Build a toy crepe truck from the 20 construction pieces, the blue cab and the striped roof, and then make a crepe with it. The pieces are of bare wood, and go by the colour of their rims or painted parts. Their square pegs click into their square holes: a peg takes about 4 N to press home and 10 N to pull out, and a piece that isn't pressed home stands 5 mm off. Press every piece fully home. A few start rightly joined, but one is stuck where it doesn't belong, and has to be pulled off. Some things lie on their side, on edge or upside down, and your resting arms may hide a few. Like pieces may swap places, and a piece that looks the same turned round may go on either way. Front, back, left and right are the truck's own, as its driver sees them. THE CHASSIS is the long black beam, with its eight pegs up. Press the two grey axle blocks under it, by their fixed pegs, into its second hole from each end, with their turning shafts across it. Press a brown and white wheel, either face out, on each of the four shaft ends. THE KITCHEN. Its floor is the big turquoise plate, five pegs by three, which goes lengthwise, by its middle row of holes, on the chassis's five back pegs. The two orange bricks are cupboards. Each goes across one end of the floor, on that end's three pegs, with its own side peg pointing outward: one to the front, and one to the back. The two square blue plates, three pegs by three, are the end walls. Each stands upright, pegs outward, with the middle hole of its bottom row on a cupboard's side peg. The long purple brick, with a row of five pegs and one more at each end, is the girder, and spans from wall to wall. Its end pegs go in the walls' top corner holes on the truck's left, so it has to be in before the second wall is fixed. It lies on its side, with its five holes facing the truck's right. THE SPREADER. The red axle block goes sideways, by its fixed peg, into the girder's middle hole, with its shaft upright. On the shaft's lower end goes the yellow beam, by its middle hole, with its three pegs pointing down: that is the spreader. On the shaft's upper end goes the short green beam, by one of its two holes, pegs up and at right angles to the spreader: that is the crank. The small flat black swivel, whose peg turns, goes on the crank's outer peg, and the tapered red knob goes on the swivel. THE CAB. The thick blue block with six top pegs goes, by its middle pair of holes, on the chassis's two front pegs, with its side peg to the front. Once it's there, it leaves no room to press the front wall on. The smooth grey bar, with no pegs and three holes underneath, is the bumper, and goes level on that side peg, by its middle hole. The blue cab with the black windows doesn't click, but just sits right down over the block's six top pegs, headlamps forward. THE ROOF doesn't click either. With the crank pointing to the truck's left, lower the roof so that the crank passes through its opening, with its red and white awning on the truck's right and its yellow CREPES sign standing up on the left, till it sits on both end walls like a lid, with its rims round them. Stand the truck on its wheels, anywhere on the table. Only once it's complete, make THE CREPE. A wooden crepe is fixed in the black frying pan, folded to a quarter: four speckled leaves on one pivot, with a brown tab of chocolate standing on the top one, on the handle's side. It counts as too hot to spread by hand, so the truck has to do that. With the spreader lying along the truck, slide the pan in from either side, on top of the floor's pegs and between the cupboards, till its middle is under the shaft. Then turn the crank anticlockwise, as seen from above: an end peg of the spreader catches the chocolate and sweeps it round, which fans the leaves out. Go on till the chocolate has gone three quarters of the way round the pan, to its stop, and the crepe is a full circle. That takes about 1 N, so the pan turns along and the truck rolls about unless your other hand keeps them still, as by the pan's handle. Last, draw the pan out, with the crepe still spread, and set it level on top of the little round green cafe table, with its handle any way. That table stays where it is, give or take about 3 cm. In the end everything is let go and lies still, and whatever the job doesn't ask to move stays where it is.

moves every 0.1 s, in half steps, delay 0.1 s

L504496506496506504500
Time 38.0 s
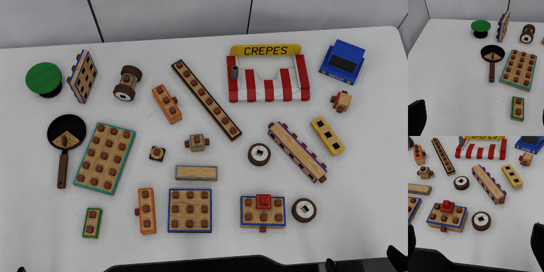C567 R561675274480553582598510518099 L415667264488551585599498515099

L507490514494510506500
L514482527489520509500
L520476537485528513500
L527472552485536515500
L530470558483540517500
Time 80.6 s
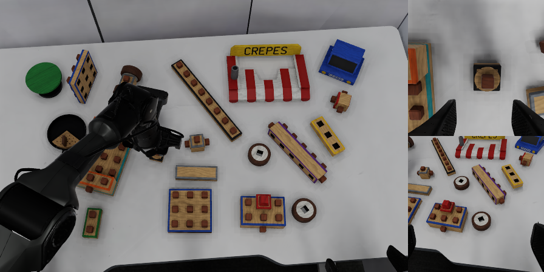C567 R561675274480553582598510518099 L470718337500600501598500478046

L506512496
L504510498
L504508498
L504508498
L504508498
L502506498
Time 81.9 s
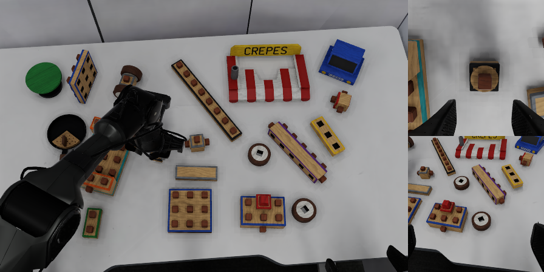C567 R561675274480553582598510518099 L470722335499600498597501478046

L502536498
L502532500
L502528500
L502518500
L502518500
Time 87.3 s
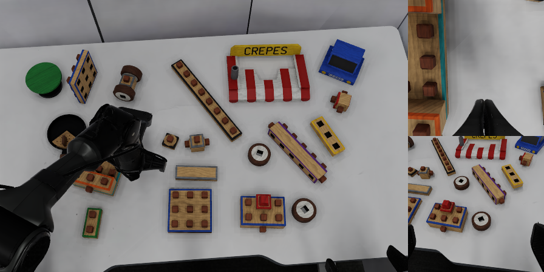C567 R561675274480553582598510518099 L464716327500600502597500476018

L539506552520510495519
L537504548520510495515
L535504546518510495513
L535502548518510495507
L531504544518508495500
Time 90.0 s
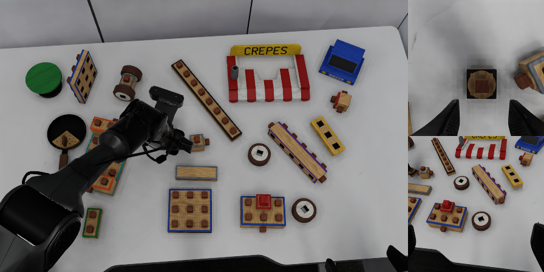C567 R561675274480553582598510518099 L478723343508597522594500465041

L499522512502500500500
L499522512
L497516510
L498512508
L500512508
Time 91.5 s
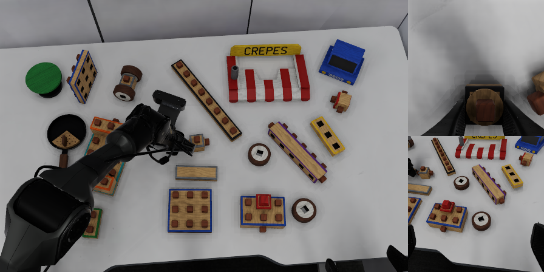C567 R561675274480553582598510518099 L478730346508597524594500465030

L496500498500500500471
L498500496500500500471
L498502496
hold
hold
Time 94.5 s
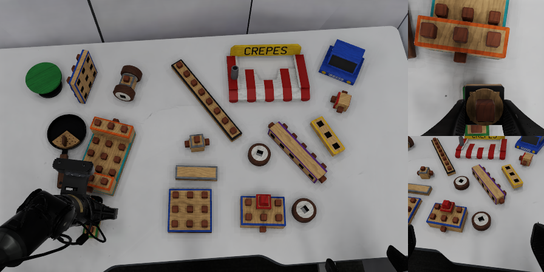C567 R561675274480553582598510518099 L439714303502596527600500490030

L494520500500494500490
L496520502
L496522500498498500490
L496522500
L498520500496496500490
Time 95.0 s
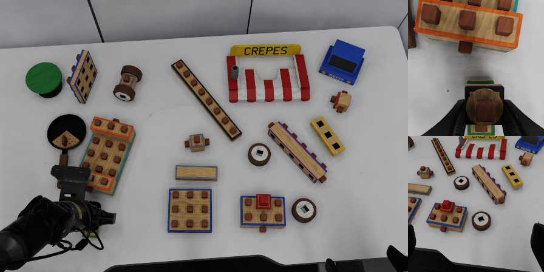C567 R561675274480553582598510518099 L438718302502596527600500492030

L498520500
L498520500
L498514502
L500508504
L500504504
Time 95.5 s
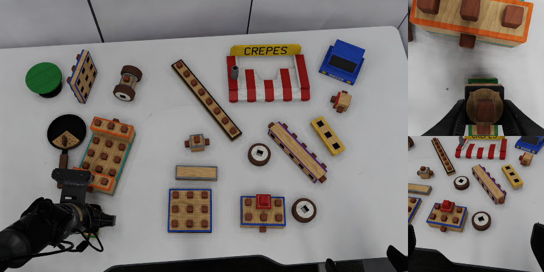C567 R561675274480553582598510518099 L437721301502597526600500493030

L500504504
L500504504
L502504504
hold
hold
hold
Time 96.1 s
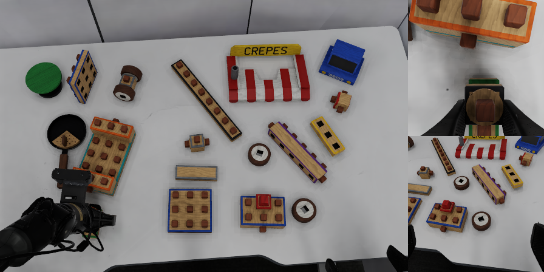C567 R561675274480553582598510518099 L437721301501597525600500493030

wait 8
L500502498496500502490
L500506496492502502490
L498508496494502502490
L496508494
L498506492
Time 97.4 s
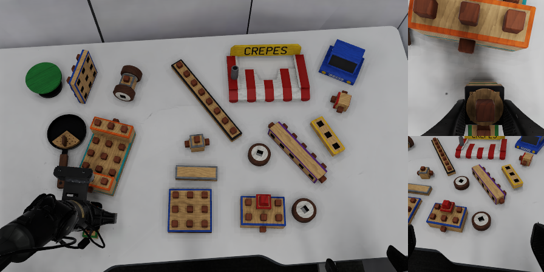C567 R561675274480553582598510518099 L437722302501597524600501493030

L498506492
L500504494
L500504494
L500504494
L500504494
L500502494
L498502496
L498502496
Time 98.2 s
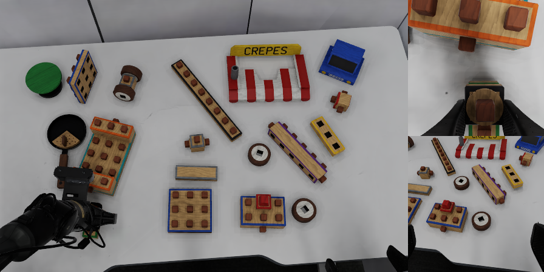C567 R561675274480553582598510518099 L438722302501597524600501493030

L498502496
L498502496
hold
hold
hold
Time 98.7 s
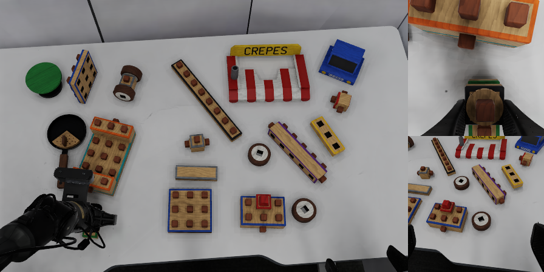C567 R561675274480553582598510518099 L437723301501597523600501492030

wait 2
L500500498
L500502498
hold
L500502500
hold
L500502500
L502504502
L502504502
L502504502
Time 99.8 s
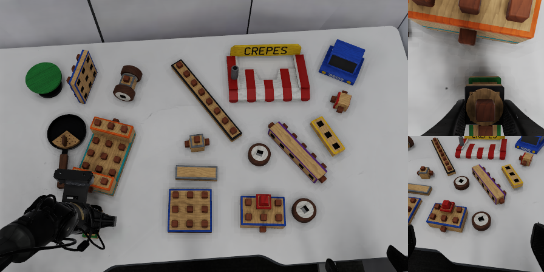C567 R561675274480553582598510518099 L437723301501597523600501493030

L500504502
L500506502
L500506502
L500508500
L500510500
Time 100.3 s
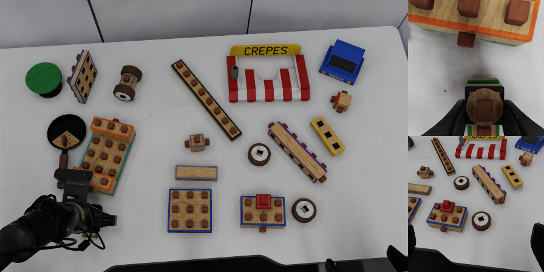C567 R561675274480553582598510518099 L437723301501597523600500493030

L498510500
L500504504
L500502504
hold
hold
hold
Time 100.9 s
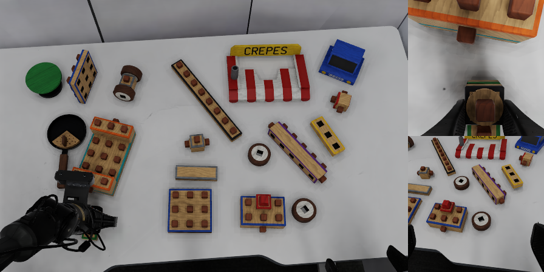C567 R561675274480553582598510518099 L437724301501597523600501493030

hold
hold
hold
hold
hold
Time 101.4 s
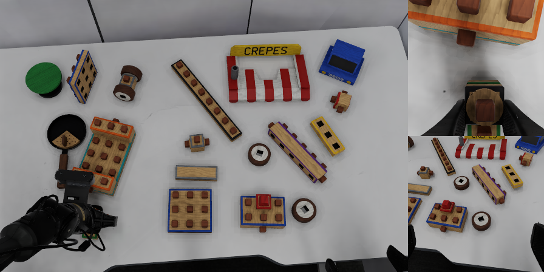C567 R561675274480553582598510518099 L437725301501597523600501493030

L498510492496500500490
L495518486492498502490
L493522482490500503490
L491524475490500503490
L491518477490500503490
L493518478490500503490
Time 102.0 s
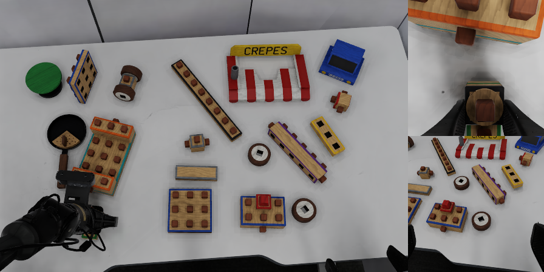C567 R561675274480553582598510518099 L437726301501597523600501493030

L493518478490500503490
L493518478492500504490
L493518478492500504490
L495512486494500502490
L496506494498500500490
L498502498
L502498502502500500490
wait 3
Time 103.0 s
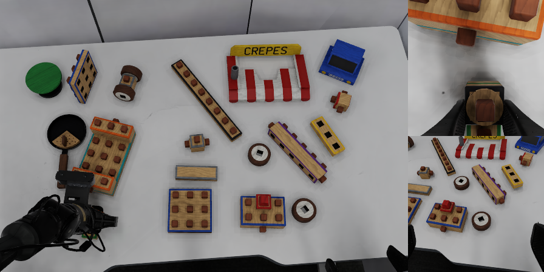C567 R561675274480553582598510518099 L437726301501597523600501493030

hold
hold
L500500498498500500514
L500500498500500500511
L500500498500500500509
hold
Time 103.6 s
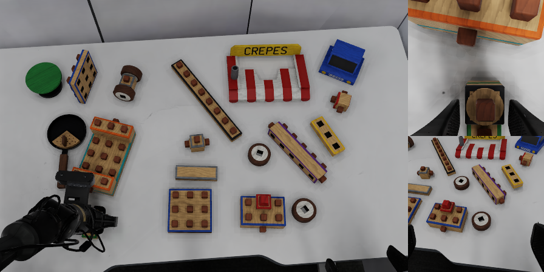C567 R561675274480553582598510518099 L437726301501597523600501493040

hold
hold
L500484498
L500470494
L499448488
L499434484
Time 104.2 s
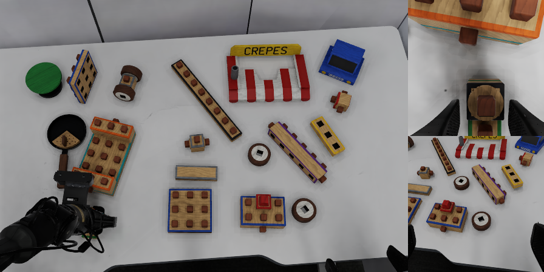C567 R561675274480553582598510518099 L437721300500597524600501494040

L501448488
L504470494
L506486500
L506490502
L506492504
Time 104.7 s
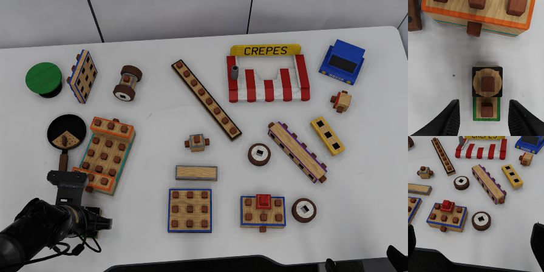C567 R561675274480553582598510518099 L436717298500597523600501494040

L506492504
L504492502
L502496502
hold
hold
hold
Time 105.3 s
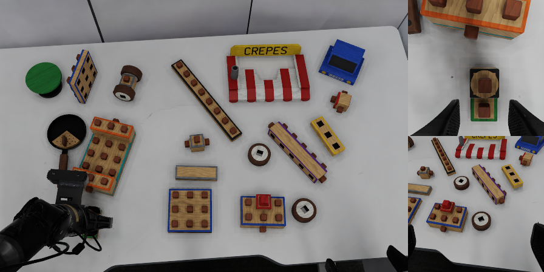C567 R561675274480553582598510518099 L437716299501597523600501494040

R496494506496500506500 L513496509500508500500
R491488509489502509500 L525492520500516500500
R485476519483504517500 L546488533498526500500
R478468527479506523500 L560488540498534502500
R481474523485506519500 L546494527496526502500
R482474529485506521489 L549496525498528502500
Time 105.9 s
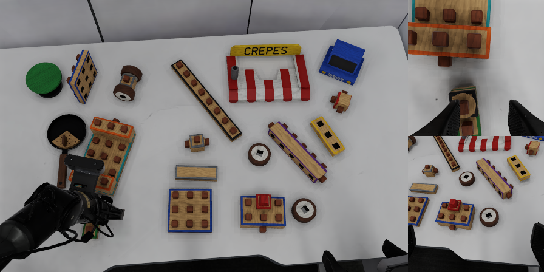C567 R558672277476562575597523512097 L447713306506597524597500475040

R480472537483508523489 L559496526496532502500
R482472535483508521495 L555496525498530502500
R480472539483508523493 L561494524498532502496
R479472543482510527493 L569496524498534502500
R483476541484510525500 L561498520498532500500
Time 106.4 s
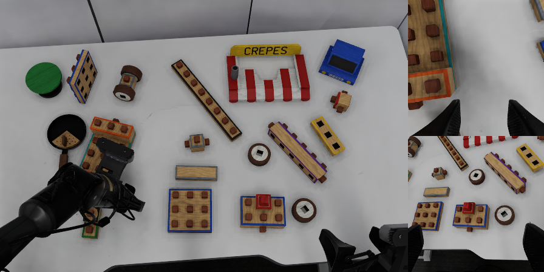C567 R555668284470568567593538502083 L460710312511597522589500454037

R483478543484512525495 L565498516498532500500
R483478545484512527495 L571498516498536500500
R485480541486512525500 L561500512498530500500
R485482543486512525500 L566498510500532500500
R485484545482512527500 L572500508500536500500
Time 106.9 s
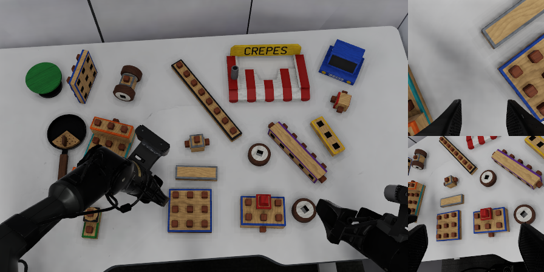C567 R552666291465570562586551491078 L473709315516597519578500437037

R487486541484512525500 L564500506500532500500
R489486547486514525500 L566502502498532500500
R491486552484516527500 L572502500498534498500
R493488548487514523500 L562502500500530498500
R495488552486516525500 L566502496500534498500
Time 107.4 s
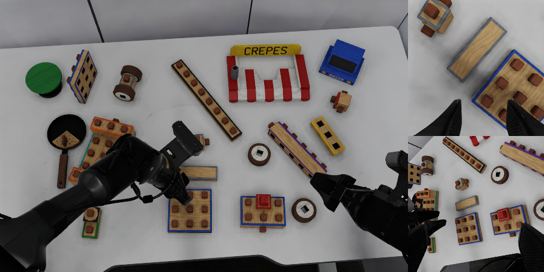C567 R550665300458571556574563476078 L488708316522596515560499420037

R495490556484518527500 L575502493500536498500
R497490550489516523500 L563504492500530498500
R499492552486516525500 L567504488500532498500
R500494558484518527500 L573504486500536498500
R501496550489516523500 L561504488500530498500
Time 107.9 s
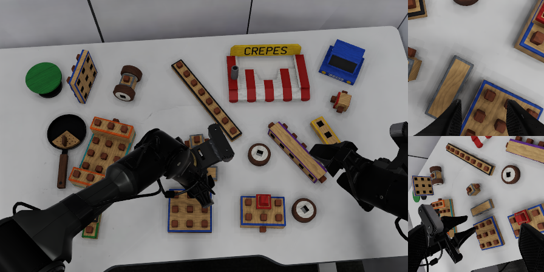C567 R549665311452570552558570459078 L504707315528595510537499407037

R503500552487518523500 L563504482500532496500
R504504558484520525500 L569504478502536496500
R505500550487516521500 L559506480502530496500
R505514544485516521500 L564506474502532496500
R505528542481516523500 L568506472502536496500
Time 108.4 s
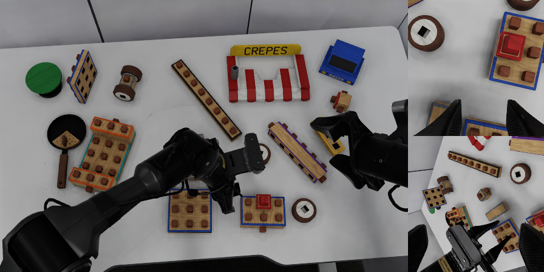C567 R549668320447570549542571444078 L517706311534594505515500401037

R504526534483514519500 L556506475500530496500
R503544522477512517500 L548518477500524498500
R501560512473512516500 L543530481500518498500
R502552506477510513500 L533530486500514500500
R500562498473510514500 L519522491500508500500
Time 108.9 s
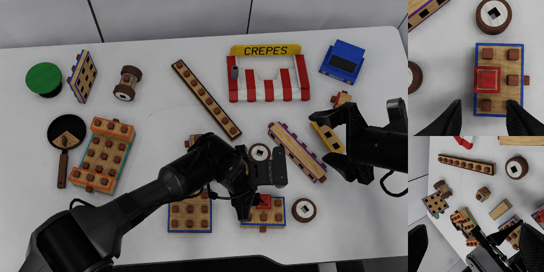C567 R549679322444572541531564430078 L526710306536593500499500400037

R498572494469510516500 L508510498
R498562494473508512500 L504504502
R497566488471510512500 L504504502
R495570484467512514500 L504506502
R497558486473510512500 L502506502
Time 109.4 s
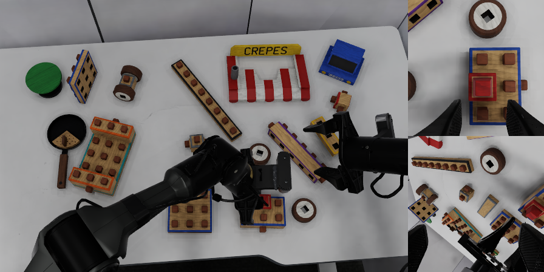C567 R548692319440574529522550416078 L527710306536593500498500400037

R495560480471510514500 L502506502
R493566476467512514500 L502502502
R495554480473510512500
R494556474469512512500
R492562467465514514500
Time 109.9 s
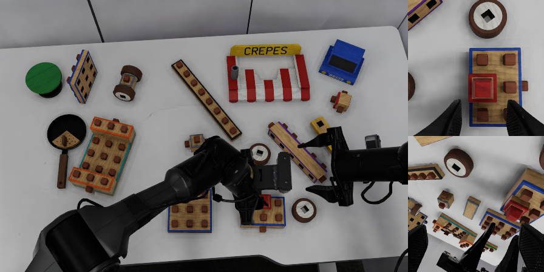C567 R547704315436575518513534407078 L527711306536593500499500400037

R489572457459516516500
R489570453459516516500
R492548465471512512500
R492538469473512510500
R490534469475510511500
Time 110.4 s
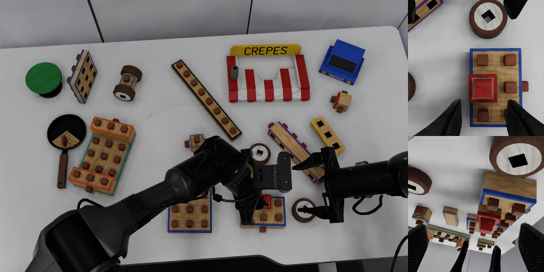C567 R545715307431572507504512401078 L527711306536593500499500400037

R490534467473510510500
R492526471477510509500
R489522479484508507500
R487518485488506505500
R487518487492504504500
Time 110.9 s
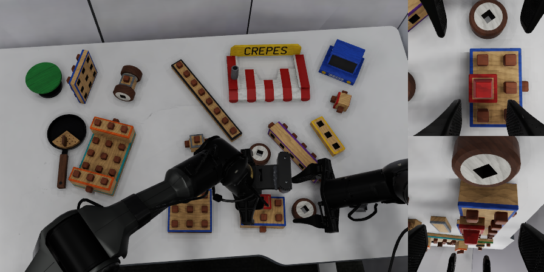C567 R544720303429570502499501400078 L527711306536593500499500400037

R487516487492504504500
R485516487492502504500
R483514487494502504500
R483514487494502504500
R487508489496500504500
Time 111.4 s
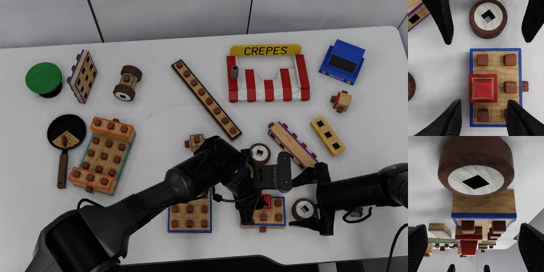C567 R542723302429570501496497400078 L527711306536593500499500400037

R491504489
R493502492
R493502492
R495500492
R495500492
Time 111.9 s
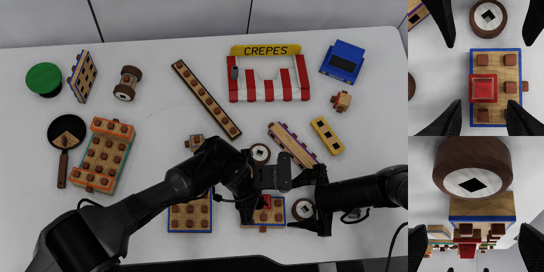C567 R542723302428570501496497400078 L527711306536593500499500400037

R494500494
R494500494
R496498496
hold
hold
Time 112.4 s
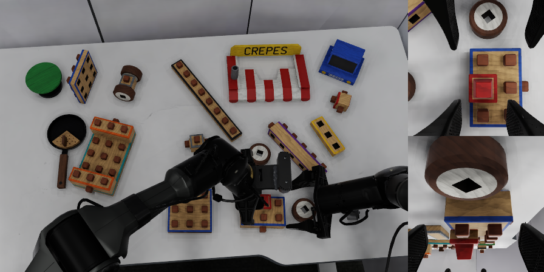C567 R541723301428569500496496400078 L527711306536593500499500400037

hold
L504508500
L506514500
L508518500
L508516498
L510514499
L510514497
L510512497
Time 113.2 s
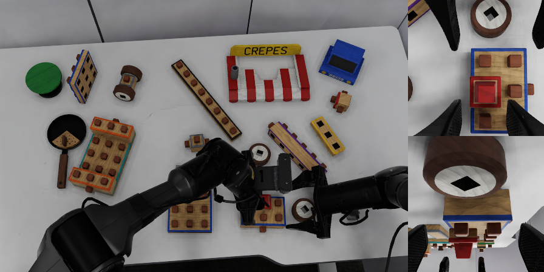C567 R541723301428569500496496400078 L528714307536593500499500400037

L508506496
L506502496
L504500496
L504498496
L504498496
L504500496
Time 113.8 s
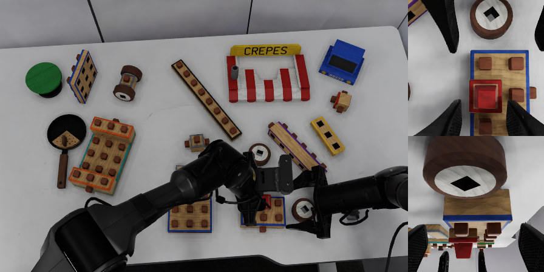C567 R541723301428569500496496400078 L529715306536593500499500400037

hold
hold
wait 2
R494502496 L500502502498498498500
R489504491500498502500 L500506504
R476514493 L504516502
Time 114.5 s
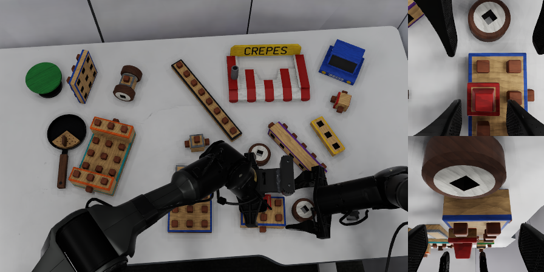C567 R540723300427568499497496400078 L530715306537593500499500400037

R472522498 L506524502
R474528502 L506526502
R488524503 L504516500
R492522504 L504510500
R492520504 L506506500
